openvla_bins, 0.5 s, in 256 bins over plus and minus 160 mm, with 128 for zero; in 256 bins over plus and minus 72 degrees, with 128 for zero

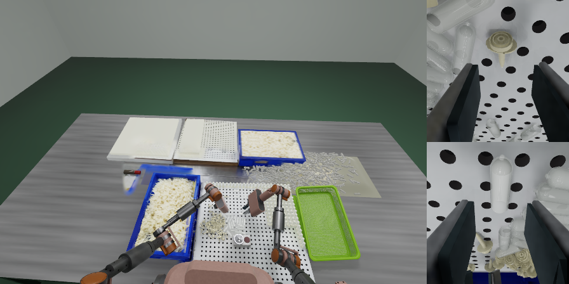R 204 444 1279, -48 63 61, 0 70 -72, 28. L 81 427 1291, 36 61 70, -34 -62 71, 30. Camera 1268, -1 -71 -71

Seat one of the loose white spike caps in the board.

128 128 128 128 128 128 89 135 136 140 132 131 126 81
